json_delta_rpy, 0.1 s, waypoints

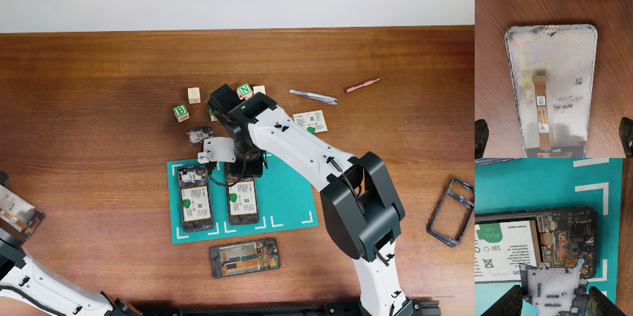R 330 7 64, -4 3 -100, 100 -5 -4, 45. L 269 570 57, 0 -1 -100, 84 -55 0, 88. Camera 37 46 907, 35 -3 -94, -3 -100 1

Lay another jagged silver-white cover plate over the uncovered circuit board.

{"right": {"position": {"x": 13.3, "y": 11.7, "z": -7.8}, "rotation": {"roll": -1.2, "pitch": -2.5, "yaw": 3.5}, "grip": 0.42}, "left": {"position": {"x": 0.2, "y": 0.0, "z": 0.1}, "rotation": {"roll": -0.1, "pitch": 0.0, "yaw": -0.1}, "grip": 0.96}}
